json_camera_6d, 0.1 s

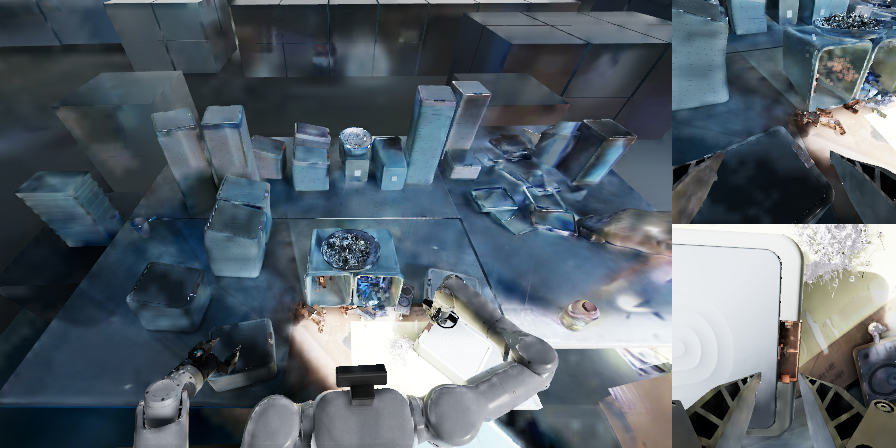R 416 407 1178, 1 69 73, -77 -46 45, 27. L -358 402 925, 26 -18 95, 95 22 -22, 83. Camera 1269, -1 -69 -72
{"right": {"position": [0.416, 0.407, 1.178], "rotation": [-0.643, 0.563, -0.520, -0.766, -0.461, 0.448], "gripper": 0.027}, "left": {"position": [-0.358, 0.402, 0.925], "rotation": [0.168, -0.958, -0.231, 0.951, 0.220, -0.218], "gripper": 0.083}}

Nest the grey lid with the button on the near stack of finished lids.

{"right": {"position": [0.428, 0.404, 1.178], "rotation": [-0.622, 0.595, -0.509, -0.782, -0.441, 0.441], "gripper": 0.028}, "left": {"position": [-0.358, 0.402, 0.925], "rotation": [0.168, -0.958, -0.231, 0.951, 0.220, -0.218], "gripper": 0.083}}
